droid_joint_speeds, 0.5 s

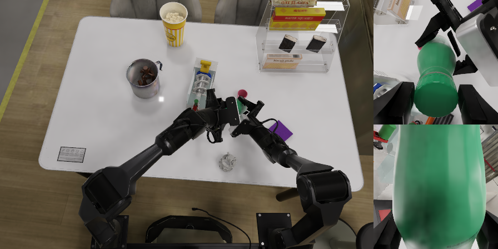R joints 10 107 -44 -29 -53 -29, 435 -122 141, 81 55 -22, 52 -49 70, 62. L joints -47 109 -98 4 42 33, 368 -63 233, 51 -47 -72, -86 -22 -47, 40. Camera 13 40 978, 38 1 -92, 6 -100 1

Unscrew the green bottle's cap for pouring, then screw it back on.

[0.01, 0.00, 0.00, 0.01, 0.00, -0.01, 0.43, -0.01, 0.01, -0.01, 0.04, 0.03, -0.45, 0.69]
